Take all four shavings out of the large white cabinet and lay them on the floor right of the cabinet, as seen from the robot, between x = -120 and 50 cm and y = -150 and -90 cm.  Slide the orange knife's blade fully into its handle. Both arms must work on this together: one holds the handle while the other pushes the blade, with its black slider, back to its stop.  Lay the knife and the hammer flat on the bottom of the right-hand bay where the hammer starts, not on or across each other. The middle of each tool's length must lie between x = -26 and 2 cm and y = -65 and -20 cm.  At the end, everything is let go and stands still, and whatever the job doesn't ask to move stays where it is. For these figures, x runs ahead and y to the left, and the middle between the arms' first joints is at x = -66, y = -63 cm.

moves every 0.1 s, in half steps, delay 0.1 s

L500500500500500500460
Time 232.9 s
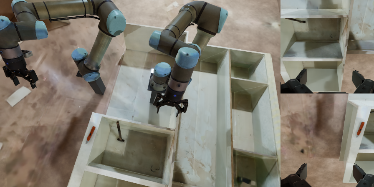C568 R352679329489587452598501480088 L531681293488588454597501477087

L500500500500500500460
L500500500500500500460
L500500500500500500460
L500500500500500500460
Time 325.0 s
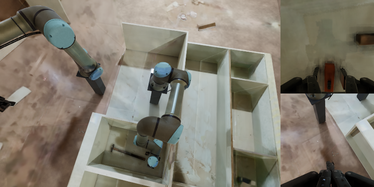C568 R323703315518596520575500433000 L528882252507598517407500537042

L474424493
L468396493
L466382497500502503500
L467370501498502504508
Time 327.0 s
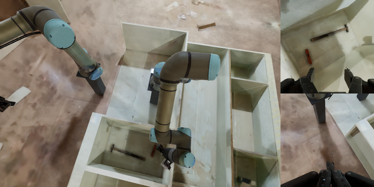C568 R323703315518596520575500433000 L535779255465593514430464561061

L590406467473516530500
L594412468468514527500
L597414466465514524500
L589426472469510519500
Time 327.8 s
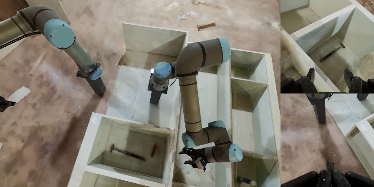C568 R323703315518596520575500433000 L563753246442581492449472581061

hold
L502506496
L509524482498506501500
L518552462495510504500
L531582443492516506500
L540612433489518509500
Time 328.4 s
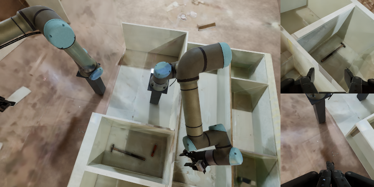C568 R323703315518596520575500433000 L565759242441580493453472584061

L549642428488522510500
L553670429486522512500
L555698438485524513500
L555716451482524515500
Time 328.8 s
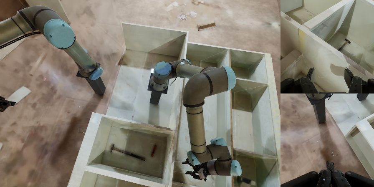C568 R323703315518596520575500433000 L573785229435576496466476591061

L554734468480524517500
L549740487479522518500
L542740507479520515500
L533732524479518515500
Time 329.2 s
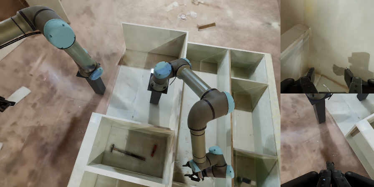C568 R323703315518596520575500433000 L582826224427568497482486597061

L524716538479514512500
L516688544479512512500
L507658546484510509500
L504620539488508507500
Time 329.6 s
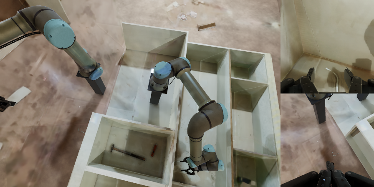C568 R323703315518596520575500433000 L586864230421561495492497600061

L502574527494504505500
L503532513
L501506504
hold
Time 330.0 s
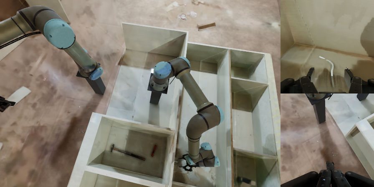C568 R323703315518596520575500433000 L587877234419559495495501600061

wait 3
L479514497
L435540491
L415554493
L441538498
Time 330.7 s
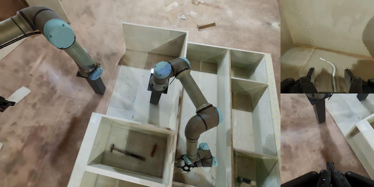C568 R323703315518596520575500433000 L581880233419559495495502600061

L480514501
L498502501
hold
hold
L498502501500500500460
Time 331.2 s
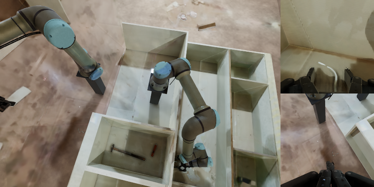C568 R323703315518596520575500433000 L576883233419559495495501600061

L498502501500500500460
L498502501500500500460
L498500501500500500460
L500500500500500500472
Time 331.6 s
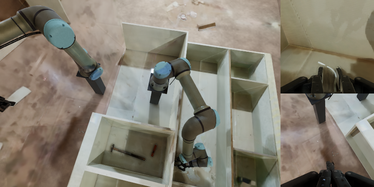C568 R323703315518596520575500433000 L576883233419559495495501600024

L500500500500500500479
L500500500500500500479
L500500500500500500479
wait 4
L501488504
L503474510
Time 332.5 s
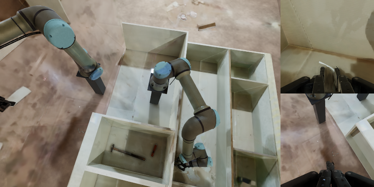C568 R323703315518596520575500433000 L576883234419559495495501600021

L510446521
L516426526
L522402542
L524392548499496498490
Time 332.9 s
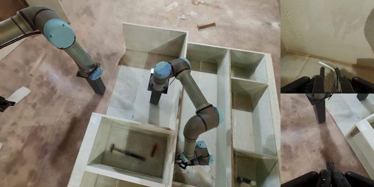C568 R323703315518596520575500433000 L577874238419559495495501600021

L529384557
L529386557499494498490
L531388562499494498490
L533390564499492498490
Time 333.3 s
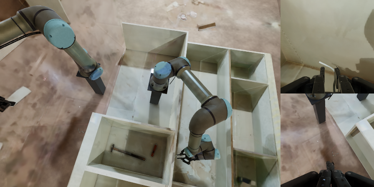C568 R323703315518596520575500433000 L581855248420559493492501600021

L532392567499492498490
L534392568499492498490
L533396574500490500490
L536398574500488500490
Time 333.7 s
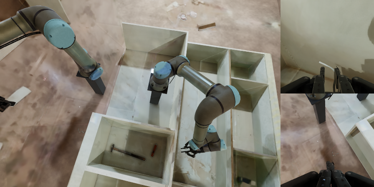C568 R323703315518596520575500433000 L586836261420559489487501599021

L536400577500486500490
L534400578500486497490
L534404581500486497490
L534408584500486497490
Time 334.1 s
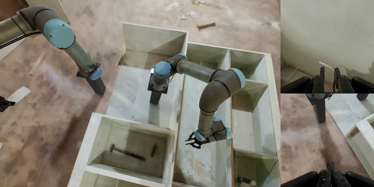C568 R323703315518596520575500433000 L592818275422560483479500598021

L535410585499484498490
L535410588499482498490
L536412590502480499490
L535414591502478499490
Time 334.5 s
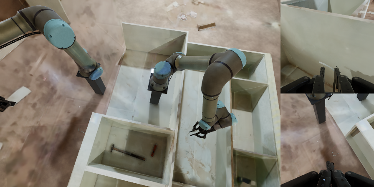C568 R323703315518596520575500433000 L598802291424560475469500595021

L534416594502478499490
L533418595500476497490
L534420597500476497490
L533420598503474497490
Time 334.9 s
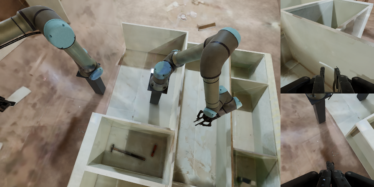C568 R323703315518596520575500433000 L604788308429561466456500590021

L531422599502472499490
L530422601503470497490
L530424601502468499490
L527424600503468497490
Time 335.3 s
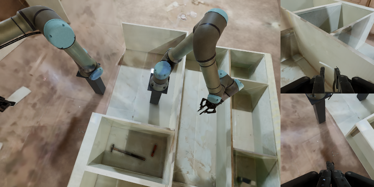C568 R323703315518596520575500433000 L609774325437563455441499581021

L525426602503468497490
L522426604503466497490
L519426604503464497490
L516426604503464497490
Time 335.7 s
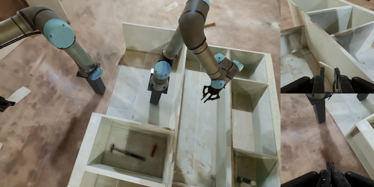C568 R323703315518596520575500433000 L614760344448564444426498567021

L514424603503464497490
L512422605504462499490
L505422603504462499490
L502420602504462499490
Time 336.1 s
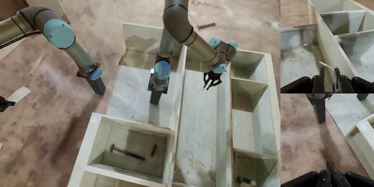C568 R323703315518596520575500433000 L616747362462566435412497548021

L494420602504462499490
L490418600504460499490
L484426587503464500490
L485434575502468499490
